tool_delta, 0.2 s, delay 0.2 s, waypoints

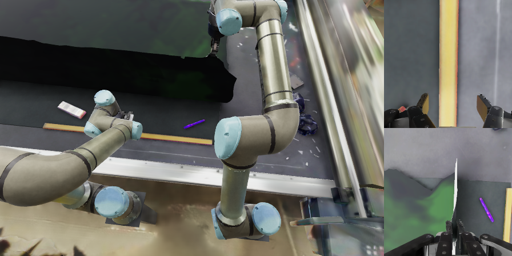R 114 665 739, 0 100 6, -8 6 -99, 9. L -351 1011 506, 0 100 0, -9 0 -100, 70. Camera 1070, 2 89 46, 100 -2 0

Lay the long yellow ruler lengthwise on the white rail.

R500500500500500500491 L503497511499500500499
